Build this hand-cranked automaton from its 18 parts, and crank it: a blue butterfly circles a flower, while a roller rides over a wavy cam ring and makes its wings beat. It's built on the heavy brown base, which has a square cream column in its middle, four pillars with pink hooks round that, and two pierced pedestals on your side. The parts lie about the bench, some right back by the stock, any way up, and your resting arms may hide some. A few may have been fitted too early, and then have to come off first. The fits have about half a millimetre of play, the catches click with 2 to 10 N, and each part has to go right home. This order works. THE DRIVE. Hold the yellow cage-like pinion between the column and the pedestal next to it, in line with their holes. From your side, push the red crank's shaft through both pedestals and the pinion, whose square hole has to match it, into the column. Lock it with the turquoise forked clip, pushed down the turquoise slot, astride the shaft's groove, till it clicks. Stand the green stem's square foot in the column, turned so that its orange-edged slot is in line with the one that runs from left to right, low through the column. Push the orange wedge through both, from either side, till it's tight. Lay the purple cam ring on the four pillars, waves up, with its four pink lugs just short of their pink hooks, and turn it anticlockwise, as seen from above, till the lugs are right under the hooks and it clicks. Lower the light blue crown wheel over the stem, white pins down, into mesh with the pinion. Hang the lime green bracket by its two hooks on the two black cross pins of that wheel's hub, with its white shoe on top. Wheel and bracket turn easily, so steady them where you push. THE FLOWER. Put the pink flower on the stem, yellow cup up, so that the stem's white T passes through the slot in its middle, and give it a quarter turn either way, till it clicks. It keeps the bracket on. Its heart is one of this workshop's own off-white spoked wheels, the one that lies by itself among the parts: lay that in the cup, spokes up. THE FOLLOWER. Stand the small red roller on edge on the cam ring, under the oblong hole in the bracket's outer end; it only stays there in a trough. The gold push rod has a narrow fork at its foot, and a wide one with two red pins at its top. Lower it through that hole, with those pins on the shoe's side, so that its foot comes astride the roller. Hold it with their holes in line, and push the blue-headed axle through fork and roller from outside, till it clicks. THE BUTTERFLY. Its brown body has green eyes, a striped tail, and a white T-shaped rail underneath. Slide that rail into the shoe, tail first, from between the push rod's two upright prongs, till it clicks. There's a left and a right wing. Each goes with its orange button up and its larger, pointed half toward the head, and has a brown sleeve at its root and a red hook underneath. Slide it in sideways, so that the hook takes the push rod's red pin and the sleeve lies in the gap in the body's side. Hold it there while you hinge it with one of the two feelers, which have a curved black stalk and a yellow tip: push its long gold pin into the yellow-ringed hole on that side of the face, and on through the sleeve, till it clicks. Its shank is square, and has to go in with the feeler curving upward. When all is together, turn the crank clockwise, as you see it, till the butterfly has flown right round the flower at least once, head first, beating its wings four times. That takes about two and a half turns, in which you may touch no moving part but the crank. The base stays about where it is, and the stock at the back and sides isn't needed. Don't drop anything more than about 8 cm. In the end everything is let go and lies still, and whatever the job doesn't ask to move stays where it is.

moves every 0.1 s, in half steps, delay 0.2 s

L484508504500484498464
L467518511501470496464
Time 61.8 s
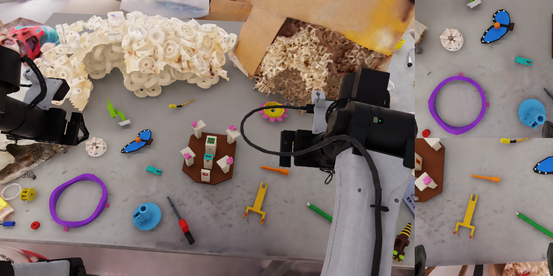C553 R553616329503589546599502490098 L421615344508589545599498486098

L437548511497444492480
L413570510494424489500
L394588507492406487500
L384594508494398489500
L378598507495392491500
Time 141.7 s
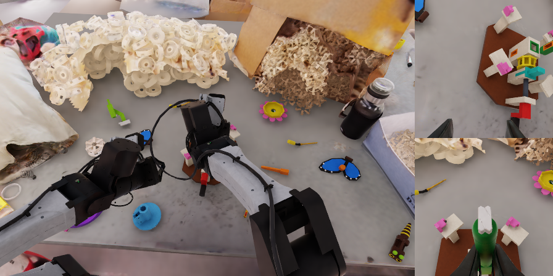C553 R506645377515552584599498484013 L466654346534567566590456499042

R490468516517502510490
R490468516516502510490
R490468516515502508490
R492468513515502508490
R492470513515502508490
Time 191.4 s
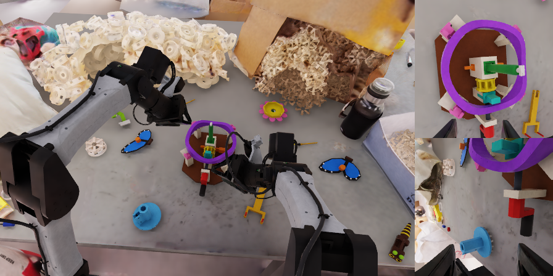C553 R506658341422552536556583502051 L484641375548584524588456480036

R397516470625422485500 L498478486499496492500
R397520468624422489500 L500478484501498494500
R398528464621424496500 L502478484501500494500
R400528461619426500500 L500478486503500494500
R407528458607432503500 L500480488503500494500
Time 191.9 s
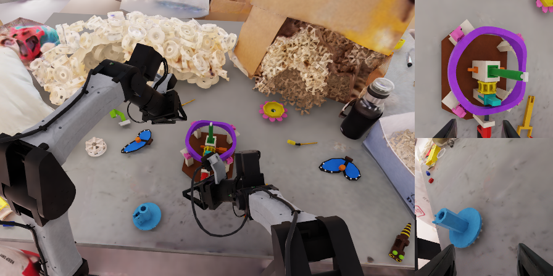C553 R486667333413543523545552573051 L482640376549584525587453486036

R413526457598438507500 L501486492
R438520462570454509500 L502492500
R459518465541468506500 L503500504
R481506476525480507500 L503504504
R490498483515488506500 L500504502
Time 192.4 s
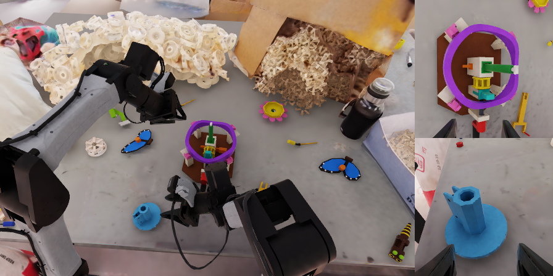C553 R470676326407537508512511599051 L482637374551582526586451485036

R496496486511490507500 L500506502
R496496486507492505500 L498506502
R496496484505492505500 L500504502
R498498484505494505500
R498500486503494504500
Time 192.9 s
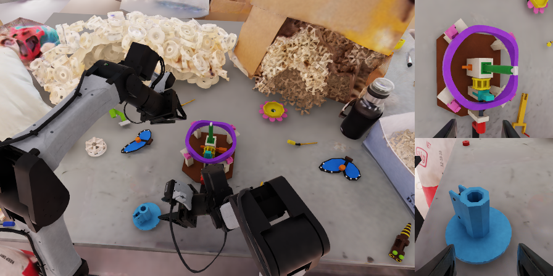C553 R468677325407536505507502600051 L482637374551582527586451485036

R498502488
R499500494
hold
hold
hold
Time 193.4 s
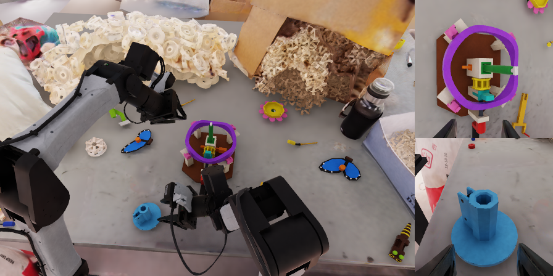C553 R468676323406534503504500600051 L482637374551582527586451485036

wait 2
R487502510500506500500
R472504520500510500500
R474504520500510500500
R473506524500510498500
R473502526502510500500
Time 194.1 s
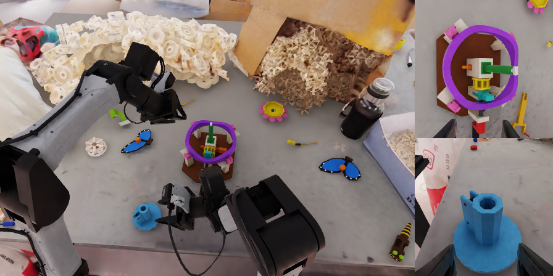C553 R466677322406533502503501600051 L482637374551582527586451485036

R469504524502510500500
R471502526504510499500
R480496529504510499500
R483494527504508499500
R485496520504506499500
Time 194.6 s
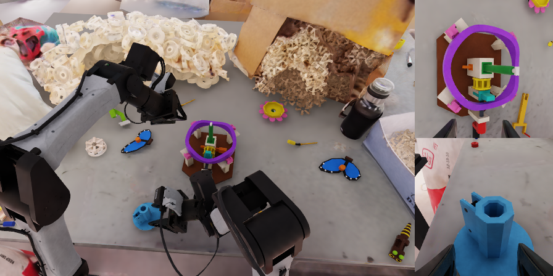C553 R461680322406534502503502600051 L482637374551582526586451485036

R484502514502504500500
R483504510502502500500
R486502514
R488496518
R491492521504506501500
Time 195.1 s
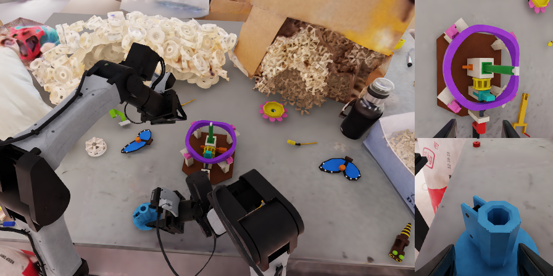C553 R459681321406534501501502600051 L482637374551582526586451485036

R493492523502506500500
R493494523502506500500
R495496521502506500500
R496500515
R499502508
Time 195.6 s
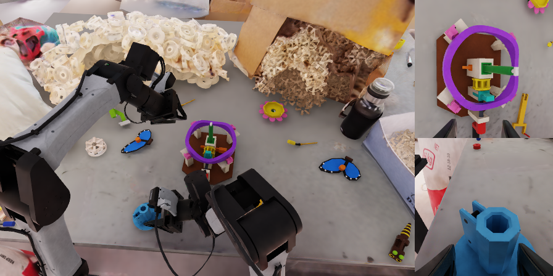C553 R458680322406533501501500600051 L482637375551582527586451485036

R499500506
R499498504
hold
hold
R500500500500500500491
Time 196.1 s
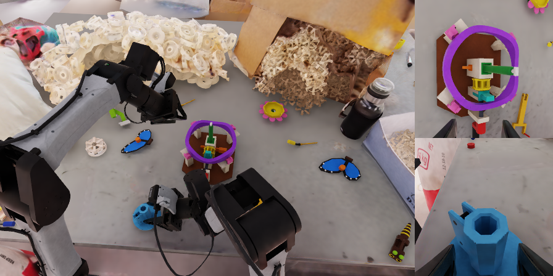C553 R458680323406534503504501600051 L482637375551582527586451485036

R500500500500500500491
R500500498500500500482
R500500500500500500482
R500500500500500500482
R500500500500500500482
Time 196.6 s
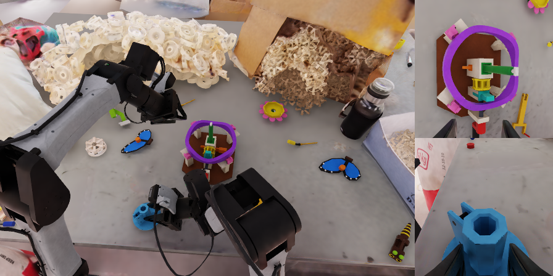C553 R458680323406534503504501600032 L482637375551582527586451485036

R500500500500500500483
R500500500500500500491
R500500500500500500491
R500500500500500500491
hold
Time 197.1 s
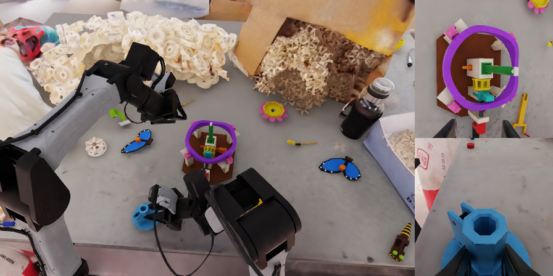C553 R458680323406534503504501600027 L482637375551582527586451485036

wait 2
R503496495496500499490 L467502509508510501500
R505494491491500495490 L436502521516518502500
R516474502489506493490 L403510528516514500500
R528454512487512492490 L387516528512506500500
R548428540491524493490 L427508510510506499500
R562410568495534495490 L472490500512508496500
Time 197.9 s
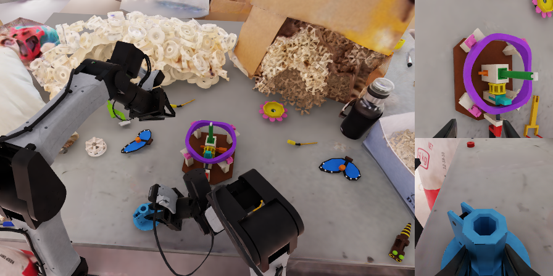C553 R458679323407536503505504600027 L471639379551581528586452482036

R577402592497544496490 L503482492512510496500
R586402599497548496490 L513480488509510495500
R590404599495550497490 L511480488507508495500
R592402598495552497490 L509482489507506495500
R593398600498552498490 L507482491508504497500
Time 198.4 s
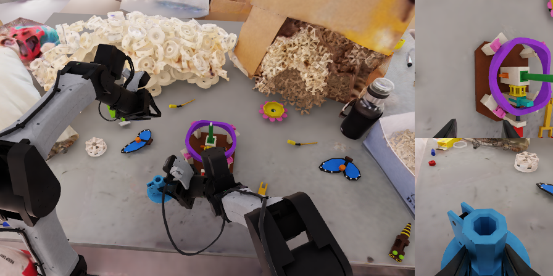C553 R471662339411538526529503596027 L463641381550581529586453481036

R593394600500554500490 L503488494
R597396604502554502490 L502496500
R599396605505556503490 L500504502
R598404608511556505490 L500508500
R596414610515554506490 L498506500
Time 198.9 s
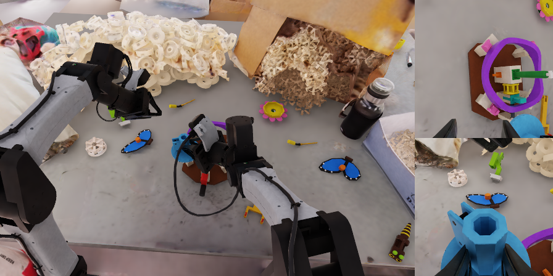C553 R488644360425538554560502580027 L464638380553579532585452477036

R579452592513544504490 L498506500
R565482576511534505490
R540504545510520503490
R522508525510510503490
R510500511512504500490
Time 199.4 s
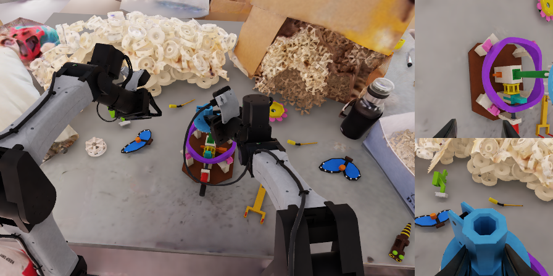C553 R503637377443535574579501561027 L464639380553579531585452477036

R505502503508502501490
R505496503508502501490
R505492503508502501490
R506490503508502501490
R506490503506502501490
